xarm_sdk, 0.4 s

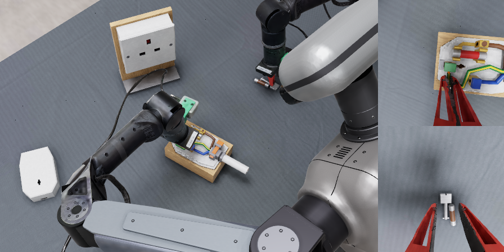R 369 -236 38, -21 -3 -98, -17 99 1, 31. L 396 107 75, 9 -23 -97, -95 -32 -1, 5. Camera -28 461 1132, 36 -33 -87, -68 -73 0
right.set_servo_cartesian([368.6, -236.3, 38.0, 179.6, -12.2, -170.2])
right.set_gripper_position(265)
left.set_servo_cartesian([395.9, 107.2, 74.7, -179.3, -14.4, -71.2])
left.set_gripper_position(43)

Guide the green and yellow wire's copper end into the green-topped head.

right.set_servo_cartesian([368.5, -236.3, 38.0, 179.6, -12.2, -170.2])
right.set_gripper_position(255)
left.set_servo_cartesian([397.5, 104.3, 74.7, -179.3, -14.4, -73.9])
left.set_gripper_position(0)
